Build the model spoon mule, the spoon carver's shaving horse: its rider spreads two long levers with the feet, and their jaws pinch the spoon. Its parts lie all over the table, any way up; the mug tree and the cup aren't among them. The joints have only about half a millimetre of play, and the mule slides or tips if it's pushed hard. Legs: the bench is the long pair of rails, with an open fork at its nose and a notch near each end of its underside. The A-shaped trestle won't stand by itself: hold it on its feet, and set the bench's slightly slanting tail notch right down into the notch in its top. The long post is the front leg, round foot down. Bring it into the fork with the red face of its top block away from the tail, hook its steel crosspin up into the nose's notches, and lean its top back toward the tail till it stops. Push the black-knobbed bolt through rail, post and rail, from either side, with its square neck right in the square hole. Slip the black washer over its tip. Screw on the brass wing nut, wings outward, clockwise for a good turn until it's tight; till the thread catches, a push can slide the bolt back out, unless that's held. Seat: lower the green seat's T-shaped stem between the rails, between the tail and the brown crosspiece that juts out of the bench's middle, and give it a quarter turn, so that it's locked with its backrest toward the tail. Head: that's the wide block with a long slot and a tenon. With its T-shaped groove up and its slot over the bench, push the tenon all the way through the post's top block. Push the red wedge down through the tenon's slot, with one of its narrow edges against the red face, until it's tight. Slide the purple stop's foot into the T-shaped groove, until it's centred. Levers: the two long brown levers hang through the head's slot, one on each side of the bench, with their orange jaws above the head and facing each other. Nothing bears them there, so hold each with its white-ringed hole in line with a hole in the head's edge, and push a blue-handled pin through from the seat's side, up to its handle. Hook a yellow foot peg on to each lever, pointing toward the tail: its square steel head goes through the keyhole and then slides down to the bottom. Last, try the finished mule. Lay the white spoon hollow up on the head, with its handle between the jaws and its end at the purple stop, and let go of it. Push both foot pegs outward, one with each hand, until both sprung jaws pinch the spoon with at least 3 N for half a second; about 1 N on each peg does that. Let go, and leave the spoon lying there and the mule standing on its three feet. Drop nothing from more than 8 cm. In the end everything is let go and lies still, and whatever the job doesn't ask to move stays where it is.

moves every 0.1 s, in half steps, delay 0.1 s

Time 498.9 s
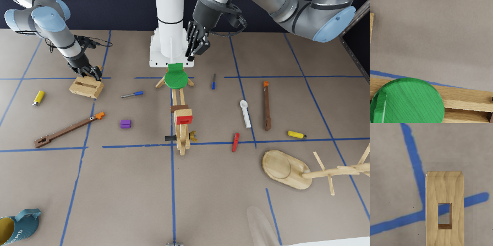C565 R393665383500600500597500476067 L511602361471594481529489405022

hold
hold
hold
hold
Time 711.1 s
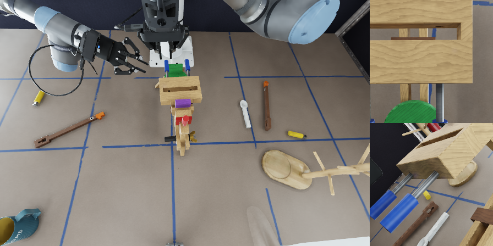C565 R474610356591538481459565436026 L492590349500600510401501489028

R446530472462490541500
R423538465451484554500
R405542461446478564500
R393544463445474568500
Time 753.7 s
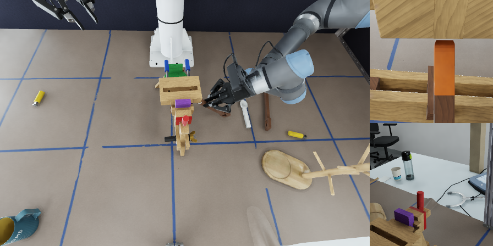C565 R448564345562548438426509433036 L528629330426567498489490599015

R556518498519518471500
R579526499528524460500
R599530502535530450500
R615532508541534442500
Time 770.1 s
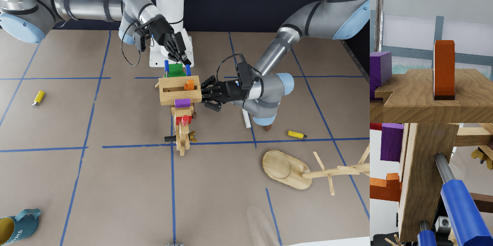C565 R512602353565530430481595523000 L513612327401513489488491599015

R500500487
R501500489
R501500489
R501498489
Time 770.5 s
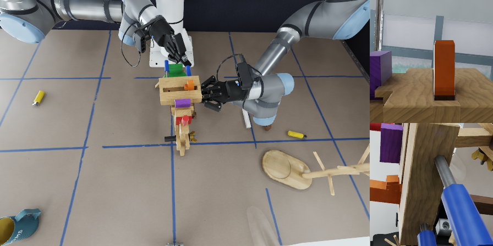C565 R512602352565530430481595523000 L513612327401513489488491599015

R501498489
R499498490
R499498490
R499500490
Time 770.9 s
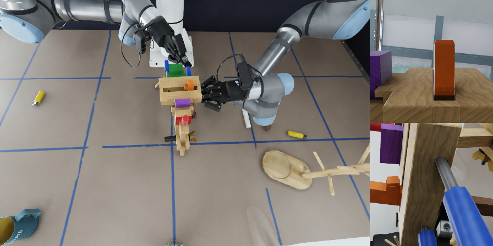C565 R513602351565530430481595523000 L513612327401513489488491599015

R499500490
R501500489
R500500487
R499500490
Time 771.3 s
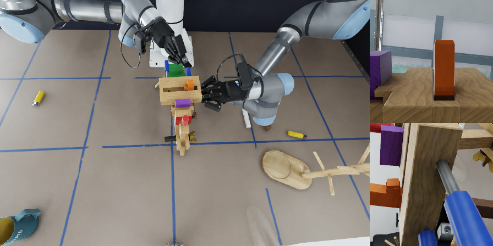C565 R513603350565530430481595523000 L513612327401513489488491599015

R500500492
R498498494
R499498496
hold
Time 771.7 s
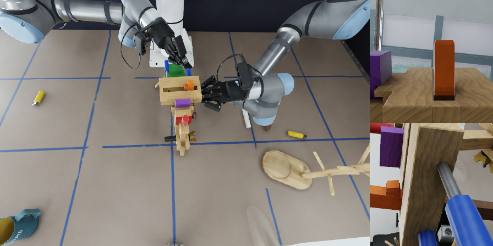C565 R513603349565530430481595523000 L513612327401513489488491599015

hold
R497498503
R495496510
R493496512
R491496517
R492498521
R492498521
R494498521499498502500
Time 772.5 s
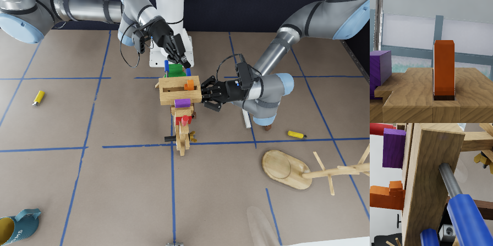C565 R512602350565529430482596523000 L513612327401513489488491599015

R493500519
R494500516
R496500516
R496500514
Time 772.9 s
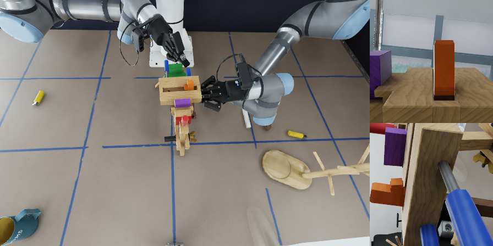C565 R511601352565530430481596522000 L513612327402513489488491599015

R496500514
R496500514
R496500514
R496500514
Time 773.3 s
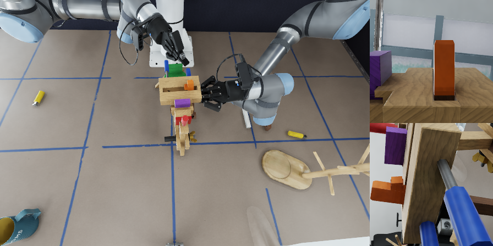C565 R510601353565530430481596522000 L513612327402513489488491599015

R498500513
R497500511
R497500511
R497500511
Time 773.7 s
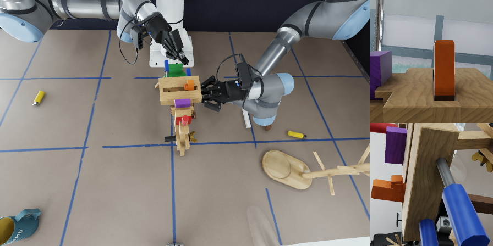C565 R510601354565530430481596522000 L513612327402513489488491599015

R497500511
R497500511
R497500511
R497500511
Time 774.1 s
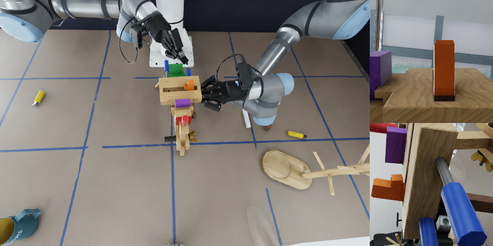C565 R510601355565530430481596522000 L513612327401513489488491599015

R497500511
R498500509 L500500500500500500514
R498502507 L500500500500500500512
R500502506 L500500500500500500512
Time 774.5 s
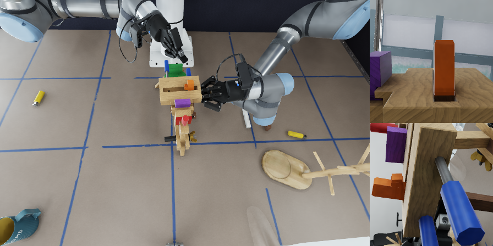C565 R509601356565530430481596522000 L513612327401513489488491599015

R500502506 L500500500500500500512
R499502504 L500500500500500500512
hold
hold
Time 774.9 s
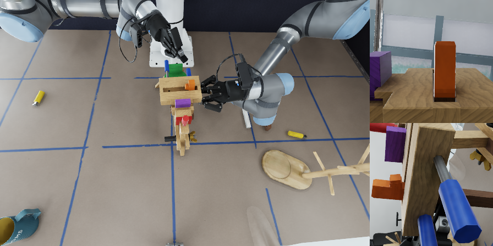C565 R509601357565530430480595522000 L513612327401513489488491599026

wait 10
L536496502
L603486511
L636482516
L620484517
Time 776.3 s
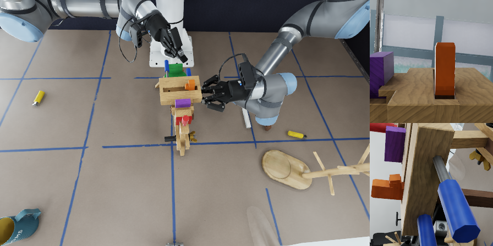C565 R509601357565530430480595522000 L517611327402513489488491599026

L585488512
L548492509
L525496505
L511498503
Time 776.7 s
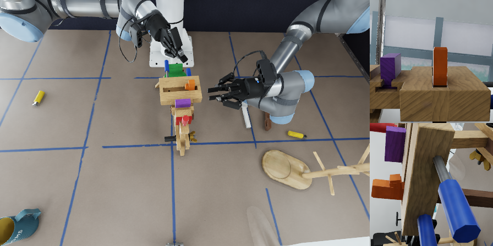C565 R509601357565530430480595522000 L529610329402513489488491599026

L504500501
L502500501
hold
hold
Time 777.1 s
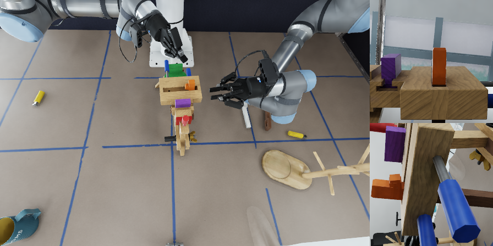C565 R509601357565530430480595522000 L530610329402513489488491599026

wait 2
L499502498
L501504496501496496500
L504506493503494489500
L507510489505490482500
L516514489507486475500
L522518489510482470500
L531522491510480464500
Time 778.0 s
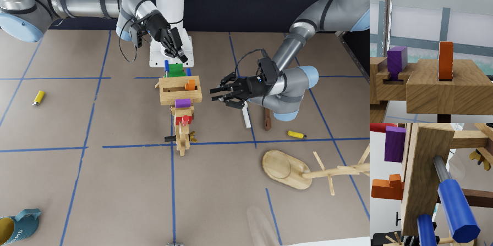C565 R509601357565530430480595522000 L531611328403520486483490598026

L540522494513478459500
L550522500514476456500
L558522506515476454500
L569520513517476451500
